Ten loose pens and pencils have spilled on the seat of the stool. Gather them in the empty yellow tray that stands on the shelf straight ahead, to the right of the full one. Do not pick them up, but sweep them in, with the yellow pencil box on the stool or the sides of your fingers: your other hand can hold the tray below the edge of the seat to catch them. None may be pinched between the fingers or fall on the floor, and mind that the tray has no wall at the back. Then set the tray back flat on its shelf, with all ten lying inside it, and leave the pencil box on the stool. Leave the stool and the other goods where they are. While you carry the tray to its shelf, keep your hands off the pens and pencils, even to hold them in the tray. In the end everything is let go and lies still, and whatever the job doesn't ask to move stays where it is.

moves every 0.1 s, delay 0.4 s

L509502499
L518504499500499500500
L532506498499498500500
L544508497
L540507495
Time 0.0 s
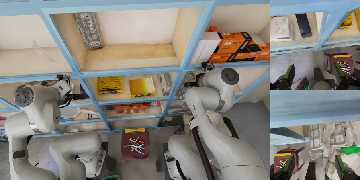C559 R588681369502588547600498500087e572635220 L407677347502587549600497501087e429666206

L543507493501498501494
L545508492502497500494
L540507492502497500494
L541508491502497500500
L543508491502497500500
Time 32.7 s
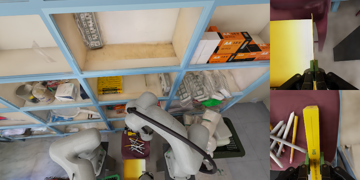C559 R503841334510600499502501600022e506672324 L520866254499580560600501501003e458715215

R482507484501497500490
R489509482
R494509480
R497509478
R500509476
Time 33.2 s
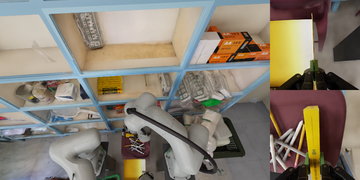C559 R497841330509600499498502600022e505672322 L520866254499580560600500502003e458715215

R501506474e486507473
R501508471
R501510471
R502510473
R503510475
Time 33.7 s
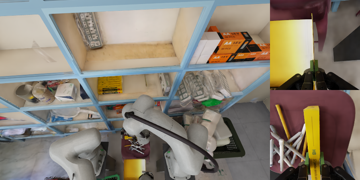C559 R496841325509600499497501600022e502672317 L520866254499580560600500502003e458715215

R503510482
R503510484
R502509486
R502511486501503500490
R502512488501503500490
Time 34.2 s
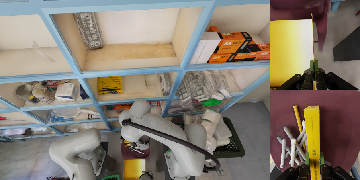C559 R496841316510599499496501600022e499672310 L520866254499580560600501502003e458715215

R501514488501503500490
R501513486
R501512484
R501511482
R501511484
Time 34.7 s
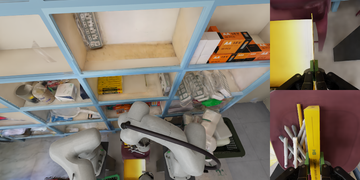C559 R496841313510599499496501600022e498672307 L520866254499580560600501501003e458715215

R502511487
R502512491
R502512493
R500500500500500500490
hold
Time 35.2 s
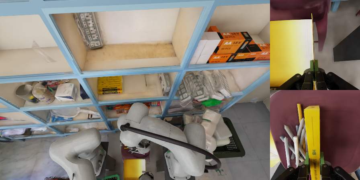C559 R496841311510599499495501600022e497672305 L520866254499580560600501501003e458715215

hold
hold
hold
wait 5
R499500502
R499500502
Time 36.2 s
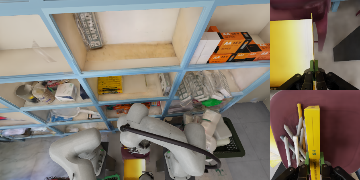C559 R496841310510599499495501600022e497672304 L520866254499580560600501502003e459715215

R499500502
hold
hold
hold
hold
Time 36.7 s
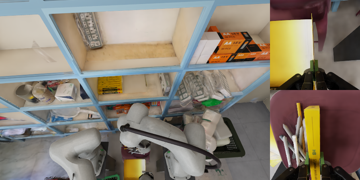C559 R496841310510599499495501600022e497672304 L520866254499580560600501502003e459715215

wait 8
R500500494
R500502489
R500504483501501500490
R501505479
R503507477
R505508477501502500490
R507508478
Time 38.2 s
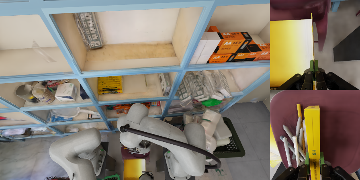C559 R495841309510600500495501600022e497672303 L520866254499580560600501502003e459715215

R507507476
R508507475
R508507473
R508507472
R508506471
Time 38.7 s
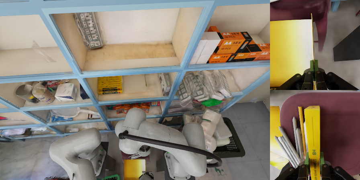C559 R494841303509600501495500600022e495673296 L520866254499580560600501502003e459715215

R508505471
R508506470
R508504470
R508503471
R508504471
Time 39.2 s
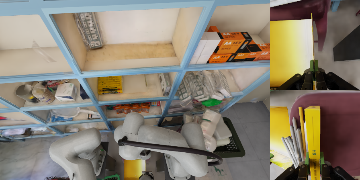C559 R494841296509600501495499600022e494673290 L520866254499580559600501501003e459715215

R509503473
R509503474
R509504474500503499490
R509502477500503499490
R509499479
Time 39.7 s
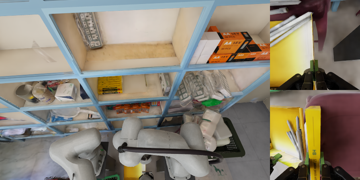C559 R494841288509600501495500600022e493673284 L520866254499580560600501501003e458715215

R509487487
R509477495
R508474515
R506474532
R506480535
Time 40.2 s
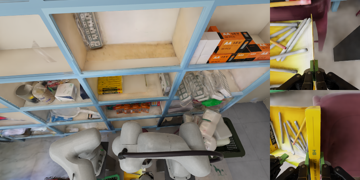C559 R494841281509600501495500600022e494672279 L520866254499580560600501501003e458715216

R507486542
R508491544
R508493544498498498490
R506495546498498498490
R503496547499498498490
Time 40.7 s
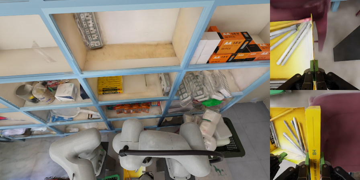C559 R494837289508600502499498600022e495668284 L520866254499580560600501501003e458715216

R501497545499498498490
R500498545499497499490
R500499543499497499490
R500500539499497499490
R500501529499497499490
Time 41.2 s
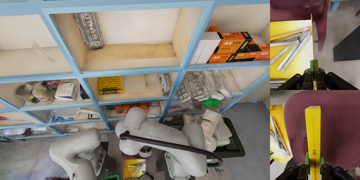C559 R496836307509600501500499600022e497668298 L520866254499580560600501501003e458715216

R501508522499497498490
R501513515499497498490
R501518511499497498490
R501521508498497499490
R502521505498497499490
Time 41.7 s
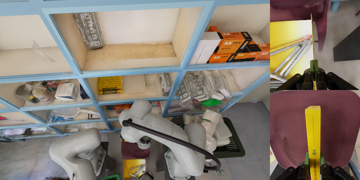C559 R496836320509600501500499600022e500668309 L520866254499580560600501501003e458715216

R503521503498498499490
R502520501498498499490
R501519499498498500490
R501520498498498500490
R500520498498498500490
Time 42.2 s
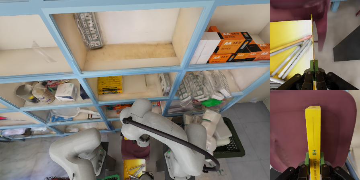C559 R496840324510599502500498600022e501671312 L520866254499580560600501501003e458715216

R500520498498498500490
R500518498498498500490
R500516498498498500490
R500514498498498500490
R500500500500500500490
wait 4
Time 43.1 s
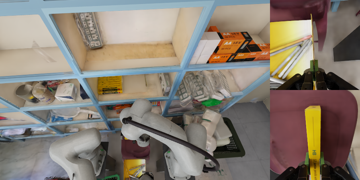C559 R496841324510599502500498600022e500672312 L520866254499580560600501501003e458715216

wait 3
R500500500500500500525 L500494499
R500500500500500500525 L500488499
R500500500500500500525 L500482499
R500500500500500500518 L499475500
R500491500500500500508 L497470501
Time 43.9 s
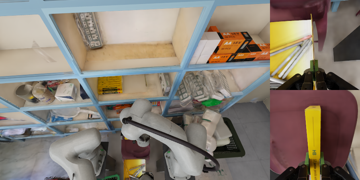C559 R496841324510599502500498600022e500672312 L520866254499580560600501501003e458715215

R500482500 L495467501
R501467500500500500509 L493467503
R503454499500500499506 L492467504
R507456499500500499506 L492473505
R511450500499500498505 L492474508501502502497
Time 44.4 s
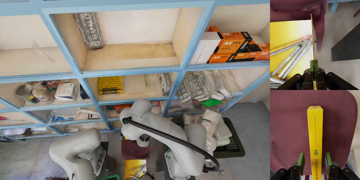C559 R495841325510600502500498600051e501670312 L522862254500580560600499502003e458711214

R513448501499500498505 L491474511502502502497
R514457500 L492478510502502502497
R514455501499501498500 L492476512502502501497
R515452502 L492474514503502501497
R514460501 L492477512502502501497
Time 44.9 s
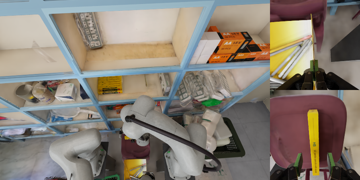C559 R494828325508600503501497600061e504659311 L521854255499580560600499503003e457705212

R514456501498501498500 L492475514503502502497
R514453502498502499500 L491474514503503502497
R513461501 L492477512502502502497
R513456502498501499507 L491475514502502502497
R514453503498501499507 L491473515503502501497
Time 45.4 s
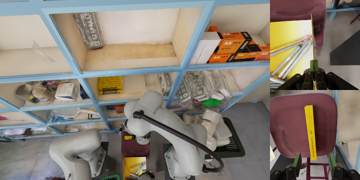C559 R496815327509600503505496600061e512645311 L520849258501578563600497502003e455701210

R512462501498500499506 L492477513502502502497
R512458503499501499500 L491475514502502501497
R514455504499501499500 L491474515503503502497
R514451504499502500500 L490471517503503501497
R514448506499504500500 L490469518504503501497
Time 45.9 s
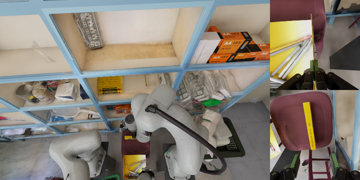C559 R498802329510600502509497600068e524633312 L520843263501575566600497502003e453698209

R515449506499505500506 L489468519504502501497
R515451506499505500506 L489467519504502502497
R515455504499505501507 L489468519504502502497
R514458504499504501500 L489468519503502502497e484482494
R514459504500505501500 L489468519503502502497e483483494
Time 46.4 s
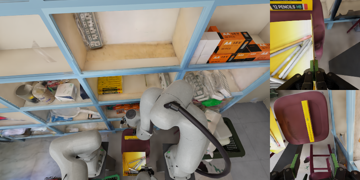C559 R500787332510600501514498599068e538622309 L519836268503573569600495500003e450695207

R514459505500506501500 L489468519503502501497
R514457506500507501500 L488469518503501501497
R515454507500508501500 L487470518502501501497
R516451509500510502507 L487471518502501501497
R516451509500510503507 L488472518502501501497
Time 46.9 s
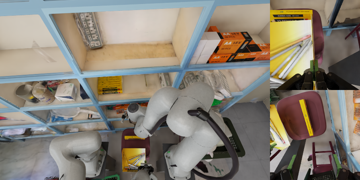C559 R503773334508600500522498598075e551614299 L518827275505568573600495498003e446692206

R514461507500508503507 L489477514
R513465506500507503500 L489479512
R512470504500506502500 L490481510500501502497
R511473504499506502500 L490482509
R509476504499505502500 L490483509500500502497
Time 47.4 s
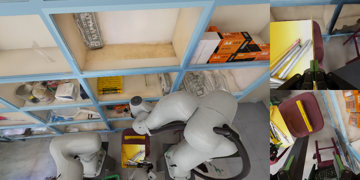C559 R507759338507600499534499594082e563609287 L517819280507564576600493497003e442689205

R508480503499505502500 L491486507
R508478504499505502505 L490484509501501502497
R509475504499506502505 L490481511
R507479503500505502500 L490482510
R505483502500504502500 L491485507
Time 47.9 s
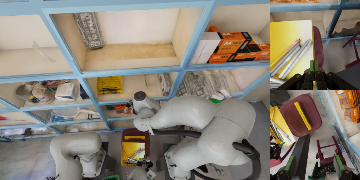C559 R509750340505600499541499591082e571608279 L517816283507563577600492497003e441687204

R503488500500503502500 L491489504
R503493499 L492492503
R503495498 L492493503
R502495499 L492493503
R502495499 L493493502
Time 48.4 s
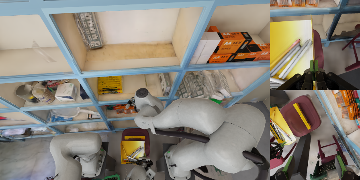C559 R511745341504600500545499590087e574608275 L516813285508562578600492496003e439686204

R501496500 L495495501
R501497500 L497497499
hold
hold
L501502500
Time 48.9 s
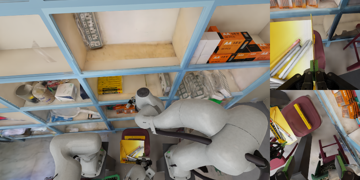C559 R512744341503600499547500588087e575608274 L514811286507562578600494495003e439685204

L502502501
L502502501
L502502501
L502502501
L502502501
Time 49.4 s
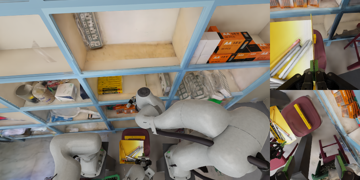C559 R512744341503600499547500588087e576608273 L514810286507563577600495496003e438683204

L502502501
L502502501
L502502501
L502502501
L502502501
L502502501
L502502501
L502502501
R503496501500502500500 L500493505501499500497
R508490501501504501500 L498484509501499501497
R512484502502507502500 L495471515501498503497
R516479502503509503500 L491459520500497505497
R519475501504510503500 L485452522500496506497
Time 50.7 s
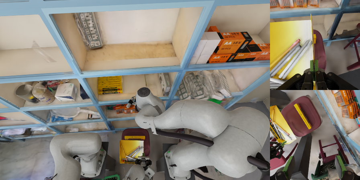C559 R512744341503600499546500589087e577608272 L514810286507563578600494496003e439683204

R521474500504511503500 L480448520498495506497
R522473499505512504500 L477447517497495506497
R522474499505513504500 L475447516497495506497
R517479498504511503500 L475459511497496506497
R517480498504511503500 L476460512498496506497
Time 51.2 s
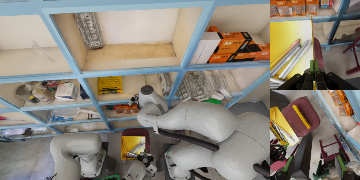C559 R516739343501600500553499585087e581610267 L517800294505561579600496496003e439680205

R517480498504511503500 L478460515498496506497e491460510
R519478499504512504500 L480456519499496505497
R516482499503510503500 L481465514499497505497
R517480500504511503500 L480466514498497504497
R519478500504512504500 L480465515498496504497
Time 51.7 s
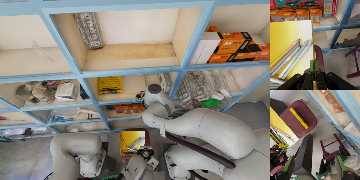C559 R522731343498600504561498579087e588613256 L516785301501562579600498500003e438669206

R520476500504513504500 L481463518498496505497
R526470501505515505500 L482455523498496505497
R530465502506517505500 L482451526497495505497
R534460503508520506500e517544443 L481448529497495505497
R538458503509521506500e513549441 L480448529497495505497
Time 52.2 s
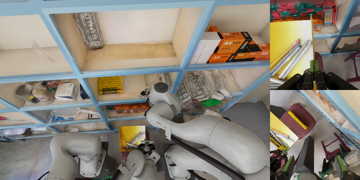C559 R527725344495600507569498572087e593619246 L517771308500561579600498502003e436663208

R545456503509522506500 L480450529496495505497
R549455503509523506500 L480452530496495505497
R557456504509524506500 L481452532496495505497
R563457506510524505500 L482452534497495505497e498475514
R563463507509521503500 L484459533497495505497e503478513
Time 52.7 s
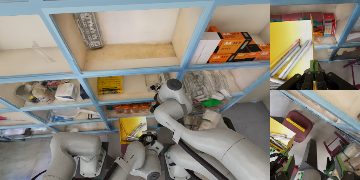C559 R538711346492599514582499557087e595630230 L518749320497561580600498506003e434655210

R560468507508518501500 L486466532497496505497
R555473506506516500500 L488471531498496505497
R541481504504511500500 L488483524498496506497
R541482504504510499500 L491486527498496506497
R545482505504510499500 L495487531498496506497
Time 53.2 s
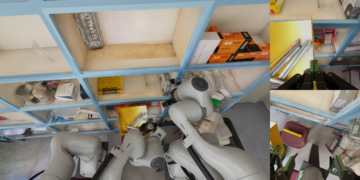C559 R557698348489596526594501535087e591644215 L518729332495562578600497509003e434650213

R552480505504511499500 L498484536498495505497
R543484503503509499500 L497488531497496505497
R545483503503508498500 L500492532497496505497
R548483503504509498500 L502496533497497505497
R551482503504509498500 L503498534496497504497
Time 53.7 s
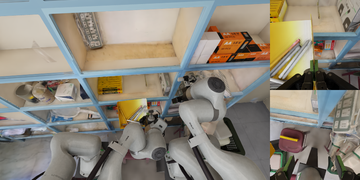C559 R571692350491595531597501523087e585648211 L519719341493561579599498511003e437648215

R549483503503509498500 L507501541496498504497
R545484503503508498500 L510504547496498503497
R534488503502506498500 L508508538496499503497
R524493502501504498500 L508510540495499503497
R517496502500502497500 L508510542495499503497
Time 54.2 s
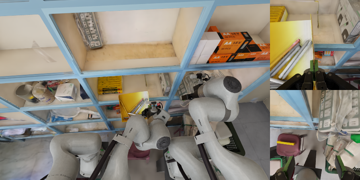C559 R585687351493593536599502513087e581649210 L522713351490560579599499513003e447646220

R514498502500502497500 L505510532496499503497e528486531
R514498502500502497500 L505510537496499502497e529487535
R514498502500502497500 L505510541496499502497
R511498502 L503509533496499502497
R507498502 L502510538496499502497
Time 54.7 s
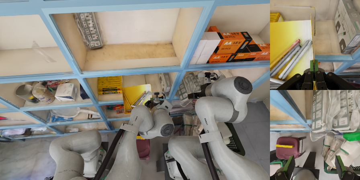C559 R590685351494592538600503509087e578649210 L526713365489560579599500514003e459645227

R502498503e509497503 L501510542495499501497
R500499502e509497503 L500510534495500501497
R498500502 L498510539495499501497
R497500502 L497510542496500501497
R497500502 L497509533496500501497
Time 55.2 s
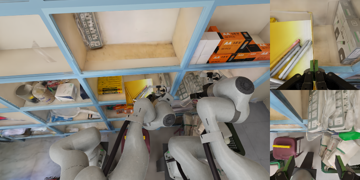C559 R594684351497592538600499508087e579649210 L529713378488560579599501514003e469645236

L497514536496500500497
L498518538495500500497
L498526531495500500497
L498531525495499500497
L498532517495499500497
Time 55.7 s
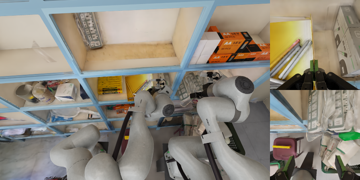C559 R593684352497592538600500508087e581649210 L529715391488560579599501514003e477645246

L499531512495499499497
L498527513496499499497
L497524516496499498497
L495521519497498497497
L495518521497497497497e509500527
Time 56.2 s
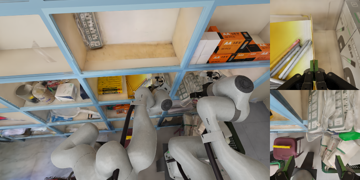C559 R593684352497592538600500508087e581648210 L529726399488562577599503513003e484646255

L495515516497497497497
Re505502500 L495516514497497497497
Re505502500 L495516512497498498497
L495516511497498498497
R498500499 L496514509497498498497
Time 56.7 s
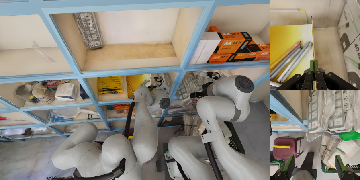C559 R593684352497592538600500508087e581648210 L529732404488563576599503513003e487647261

R498500499 L496513508498498498497
L496513508498498498497
L496513508498498498497
L495513509498498499497
L496512509498498499497
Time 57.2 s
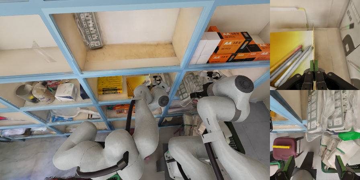C559 R593685352497593538600500507087e582649210 L528735407489564576599501514003e489648265

L496510507
L496508505
L497506504
L497505504
L497505504
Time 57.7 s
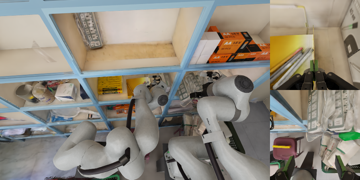C559 R593685352497593538600500508087e582649210 L528738409489565575599501514003e490649268

L497505503
L498503503
L498501502
hold
hold
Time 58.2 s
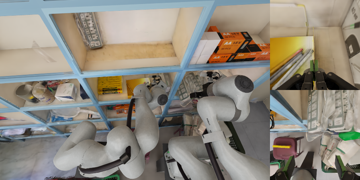C559 R593685352497593538600500508087e582649210 L528739410488566575599501515003e490649269

hold
hold
hold
hold
hold
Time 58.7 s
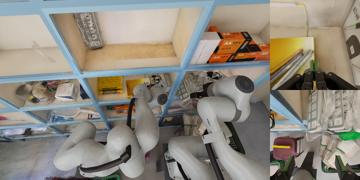C559 R593684352497592538600500508087e582649210 L528739410488566575599501515003e490649269

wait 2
L500501499499500500521
L500500499499500500521
L500501499499500500521
L501498499500500499508
L503488496502500500500
L504480493504500500500
L503471487506500500500
